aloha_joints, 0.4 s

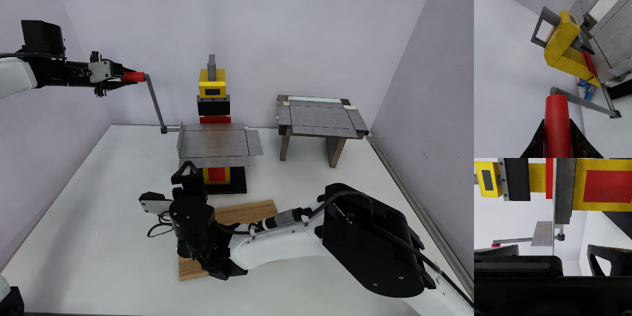R joints 72 140 95 46 62 -92, 317 119 167, 98 18 -1, -1 -2 -100, 84. L joints 5 113 106 -21 60 88, 525 289 331, 50 -82 -26, -50 -4 -87, 25. Camera -85 3 589, 75 0 -66, 1 -100 1
[0.079, 1.968, 1.843, -0.361, 1.045, 1.537, 0.26, 1.265, 2.448, 1.654, 0.800, 1.090, -1.599, 0.89]

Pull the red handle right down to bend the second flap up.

[0.080, 1.879, 1.684, -0.293, 1.047, 1.534, 0.00, 1.265, 2.448, 1.654, 0.800, 1.090, -1.599, 0.89]
